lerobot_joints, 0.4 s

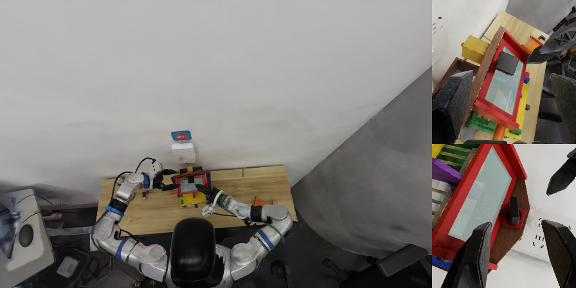R joints -81 -66 101 -32 -25 24 -15, 286 7 244, 53 81 -27, -3 33 94, 40. L joints -69 80 -55 5 -78 25 -53, 308 103 286, 20 -87 -45, -89 -35 28, 63. Camera 30 -40 1205, 43 -2 -90, -1 -100 2
{"right_j1.pos": -81.1, "right_j2.pos": -65.6, "right_j3.pos": 100.5, "right_j4.pos": -32.2, "right_j5.pos": -24.9, "right_j6.pos": 23.5, "right_j7.pos": -14.6, "right_grip.pos": 50, "left_j1.pos": -69.2, "left_j2.pos": 79.7, "left_j3.pos": -55.3, "left_j4.pos": 4.8, "left_j5.pos": -77.6, "left_j6.pos": 24.9, "left_j7.pos": -53.3, "left_grip.pos": 78}

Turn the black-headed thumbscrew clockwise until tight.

{"right_j1.pos": -62.1, "right_j2.pos": -39.5, "right_j3.pos": 102.8, "right_j4.pos": -38.5, "right_j5.pos": -39.0, "right_j6.pos": 74.9, "right_j7.pos": -16.5, "right_grip.pos": 51, "left_j1.pos": -69.2, "left_j2.pos": 79.7, "left_j3.pos": -55.3, "left_j4.pos": 4.8, "left_j5.pos": -77.6, "left_j6.pos": 24.9, "left_j7.pos": -53.3, "left_grip.pos": 79}
